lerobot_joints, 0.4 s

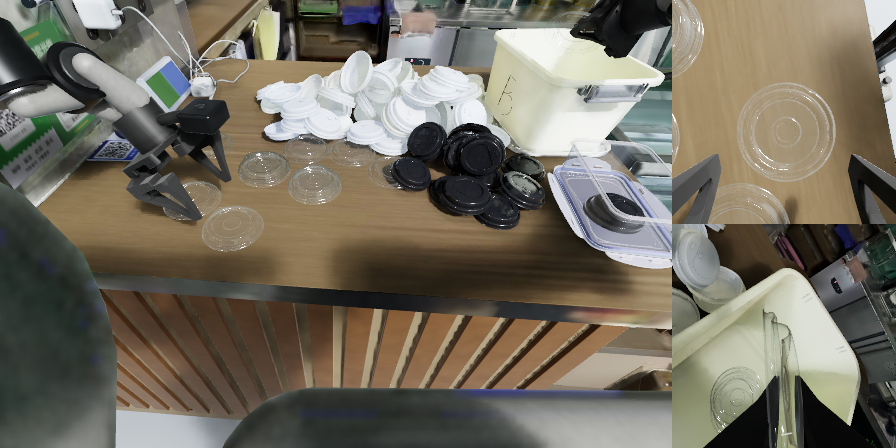R joints -48 61 -21 -93 17 22 -35, 693 -345 204, 86 21 -47, 51 -54 67, 9. L joints -68 82 -63 -105 27 -7 -78, 422 242 66, -12 -49 -86, -97 24 0, 82. Torso joints 697. Base. Camera 64 62 373, 70 0 -72, 1 -100 1
{"right_j1.pos": -48.0, "right_j2.pos": 61.3, "right_j3.pos": -21.2, "right_j4.pos": -93.3, "right_j5.pos": 16.7, "right_j6.pos": 22.0, "right_j7.pos": -35.2, "right_grip.pos": 10, "left_j1.pos": -67.5, "left_j2.pos": 81.6, "left_j3.pos": -63.0, "left_j4.pos": -105.2, "left_j5.pos": 27.5, "left_j6.pos": -7.2, "left_j7.pos": -78.0, "left_grip.pos": 91, "t1.pos": 697.2, "forward.pos": 0.0, "left.pos": 0.0, "turn_left.pos": 0.0}

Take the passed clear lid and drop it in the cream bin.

{"right_j1.pos": -49.5, "right_j2.pos": 59.1, "right_j3.pos": -21.2, "right_j4.pos": -90.3, "right_j5.pos": 15.3, "right_j6.pos": 24.4, "right_j7.pos": -36.4, "right_grip.pos": 9, "left_j1.pos": -67.0, "left_j2.pos": 81.6, "left_j3.pos": -63.9, "left_j4.pos": -106.1, "left_j5.pos": 26.6, "left_j6.pos": -7.2, "left_j7.pos": -76.2, "left_grip.pos": 92, "t1.pos": 697.2, "forward.pos": 0.0, "left.pos": 0.0, "turn_left.pos": 0.0}
